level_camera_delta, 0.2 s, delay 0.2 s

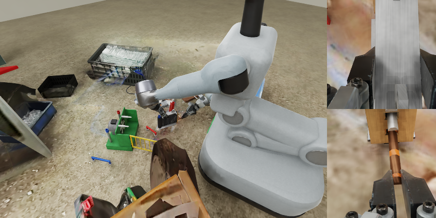R 152 1064 951, -76 57 -31, -38 0 93, 8. L 26 982 900, 53 82 21, 37 0 -93, 29. Camera 1090, 0 71 70, 100 0 0

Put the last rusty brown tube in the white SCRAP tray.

R526501512500500499492 L497500500500500500471
